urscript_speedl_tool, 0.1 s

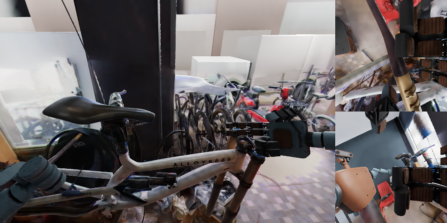R 259 235 377, -87 -28 -40, 46 -74 -48, 144, tips -79 -43 124, -125 -204 92, -100 -216 87, -14 -81 61, 5 -92 52. L -581 525 415, 10 99 6, -99 11 -11, 73, tips -76 68 112, -88 152 115, -65 165 113, -12 82 60, 8 92 53. Base. Head 0 24. Camera 1571, 0 42 91, 100 1 0

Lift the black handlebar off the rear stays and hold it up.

speedl(in_tool([0.000, 0.000, 0.000, 0.00, 0.00, 0.00]), a=5) # right
rq_move(1) # right
set_thumb([0.000, 0.000, 0.000]) # right
set_index([0.000, 0.000, 0.000]) # right
set_middle([0.000, 0.000, 0.000]) # right
set_ring([0.000, 0.000, 0.000]) # right
set_little([0.000, 0.000, 0.000]) # right
speedl(in_tool([0.001, 0.002, 0.009, 0.00, 0.00, 0.00]), a=5) # left
rq_move(122) # left
set_thumb([0.000, 0.000, 0.000]) # left
set_index([0.000, 0.000, 0.000]) # left
set_middle([0.000, 0.000, 0.000]) # left
set_ring([0.000, 0.000, 0.000]) # left
set_little([0.000, 0.000, 0.000]) # left
set_base([0.000, 0.000, 0.00])
set_head([0.00, 0.00])
